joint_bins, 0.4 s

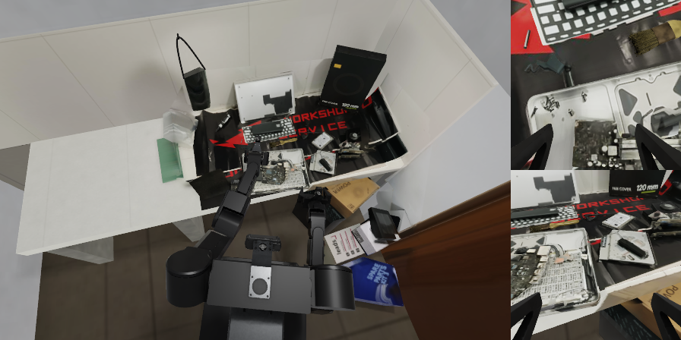R joints 4 4 -2 -104 -5 1 32, 447 -228 116, 93 0 -36, 0 -100 -2, 99. L joints 40 10 -14 51 1 15 -59, 625 48 70, 54 -3 -84, -5 -100 1, 75. Camera -40 12 1292, 43 3 -90, 8 -100 1

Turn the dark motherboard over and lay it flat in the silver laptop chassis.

127 129 127 129 127 128 128 252 135 127 122 106 142 132 144 191
